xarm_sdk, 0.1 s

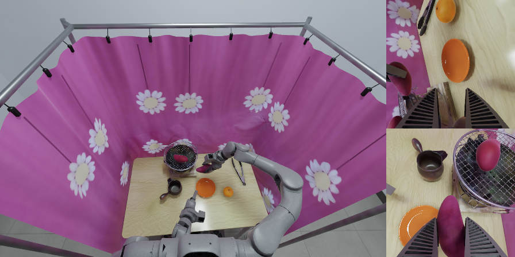R 538 -78 184, 8 44 -89, 98 12 15, 52. L 366 -7 120, 77 -22 -59, -55 23 -80, 52. Camera -65 32 1307, 66 -2 -75, -1 -100 2
right.set_servo_cartesian([537.6, -78.1, 183.9, 170.4, -25.1, 101.2])
right.set_gripper_position(368)
left.set_servo_cartesian([366.5, -7.2, 119.6, -126.5, 3.1, -108.3])
left.set_gripper_position(368)

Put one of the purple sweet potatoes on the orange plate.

right.set_servo_cartesian([506.2, -92.8, 127.1, 169.6, -22.9, 98.1])
right.set_gripper_position(83)
left.set_servo_cartesian([363.0, -8.5, 117.5, -126.8, 2.8, -108.6])
left.set_gripper_position(381)
